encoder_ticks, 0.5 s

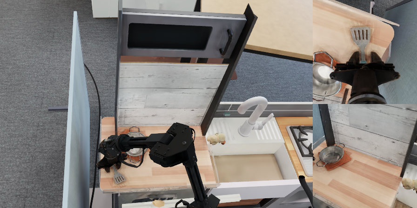R joints 48 27 24 -2 38 32, 213 234 13, 1 -3 -100, -30 95 -3, 26. Camera -196 252 913, 59 -17 -79, -11 -99 13
2592,2351,2318,2028,2477,2415,26

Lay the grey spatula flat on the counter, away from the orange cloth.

2593,2354,2318,2023,2470,2422,0
